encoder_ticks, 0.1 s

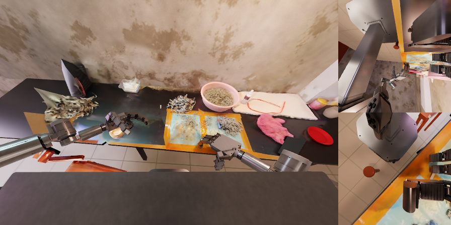R joints -119 49 -131 137 151 27 40, 263 -247 43, -29 7 -95, -95 -10 28, 124, tips -60 -28 152, -102 -168 146, -81 -194 141, -6 -90 64. L joints -130 -38 -16 91 -24 5 73, 382 188 141, -63 -78 -6, 59 -43 -68, 128, tips -61 47 147, -94 191 127, -73 217 120, -11 105 33. Torso joints 18. Base. Camera 60 0 704, 61 0 -79, 0 -100 0
691,2602,556,3604,3763,2350,2501,124,-60,-28,152,-102,-168,146,-81,-194,141,-6,-90,64,567,1611,1864,3086,1772,2101,2880,128,-61,47,147,-94,191,127,-73,217,120,-11,105,33,18,0,0,2048

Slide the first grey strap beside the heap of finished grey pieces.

671,2521,599,3606,3718,2309,2615,124,-60,-28,152,-102,-169,146,-82,-194,141,-6,-90,64,567,1611,1864,3086,1772,2101,2880,128,-62,47,147,-94,191,126,-73,218,120,-11,105,32,18,0,0,2049
